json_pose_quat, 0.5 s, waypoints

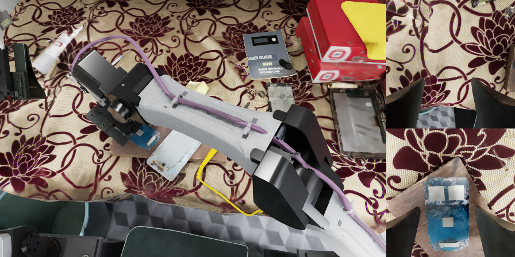R 300 184 40, 28 43 -86, 84 -55 0, 72. L 313 380 161, 56 1 -83, 1 -100 0, 61. Camera 54 -1 558, 43 5 -90, 5 -100 -3
{"right": {"position": [0.300, 0.184, 0.040], "rotation": [0.126, -0.848, -0.458, -0.236], "gripper": 0.072}, "left": {"position": [0.313, 0.380, 0.161], "rotation": [0.001, -0.957, -0.007, -0.291], "gripper": 0.061}}

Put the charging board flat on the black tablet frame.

{"right": {"position": [0.327, 0.199, 0.089], "rotation": [0.154, -0.833, -0.446, -0.289], "gripper": 0.073}, "left": {"rotation": [0.005, -0.957, -0.010, -0.291], "gripper": 0.060}}
